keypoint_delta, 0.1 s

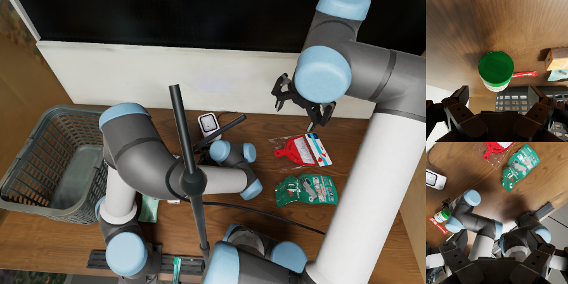R 210 505 412, 0 100 0, 72 0 -69, 85. L -83 993 560, -80 57 19, -23 0 -97, 85. Camera 1081, 1 83 55, 100 -1 0

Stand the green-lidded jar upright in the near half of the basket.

R500500500 L497506501498499496501499505
